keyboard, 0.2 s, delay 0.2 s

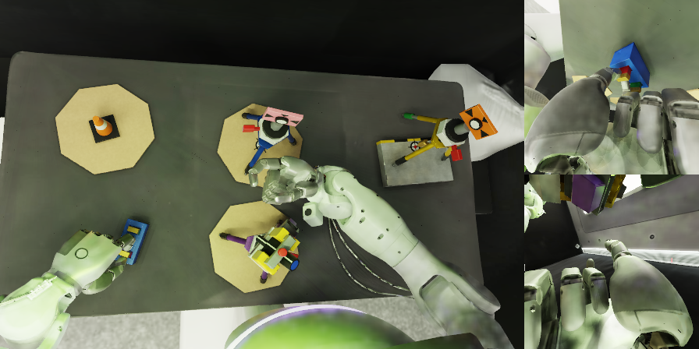R 130 633 74, -65 -56 -51, 75 -37 -54, 41, tips -54 -65 201, -51 -115 199, -29 -73 101, -9 -77 96, 11 -85 87. L -140 801 -46, 26 96 1, 18 -6 98, 10, tips -40 87 191, -42 105 191, -23 80 98, -2 81 92, 15 86 84. Camera 857, 19 97 16, 98 -19 0

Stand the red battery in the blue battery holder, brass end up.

R> z3 L> a2 w1 z21 thumb -4 -7 3 index -2 6 3
